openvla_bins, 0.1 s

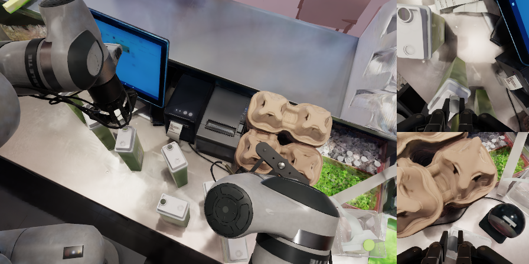R 162 139 684, 36 11 93, 66 67 -34, 18. L -211 -28 771, 10 59 80, 85 -47 24, 17. Camera 906, 0 -45 -89

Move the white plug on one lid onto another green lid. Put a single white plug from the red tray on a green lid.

128 128 128 128 128 128 0 128 128 128 128 128 128 0
